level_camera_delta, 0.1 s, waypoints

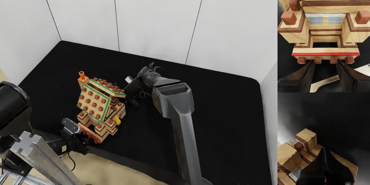R -102 713 520, -64 77 -7, 71 56 -43, 0. L -220 717 352, 41 69 60, 83 0 -56, 45. Camera 736, 0 77 63, 100 0 0

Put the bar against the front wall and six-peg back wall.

R501499500500500501500 L500500499500500500515
